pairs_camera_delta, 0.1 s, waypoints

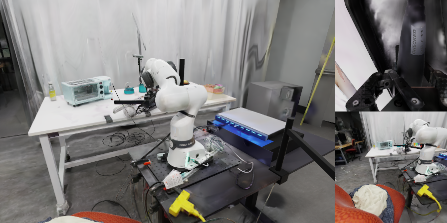R -185 -47 1707, -36 82 44, 58 56 -58, 52. Camera 592, 0 -93 -36

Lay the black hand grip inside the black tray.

position x=+0 y=+1 z=-2 rotation rx=-0.2 ry=+0.0 rz=-0.1 grip=+15
